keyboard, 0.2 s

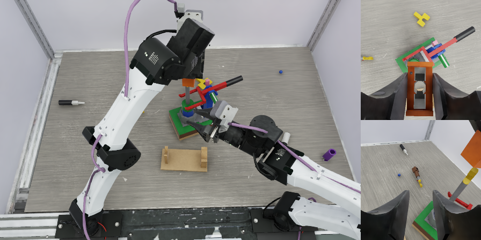R 31 669 405, -86 -4 51, 50 -26 83, 32. L 23 609 531, 18 62 77, 98 -6 -18, 32. Camera 959, -1 86 51, 100 1 0

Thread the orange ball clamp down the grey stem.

L> d1 f4 w6 k1 e10 j1 x11
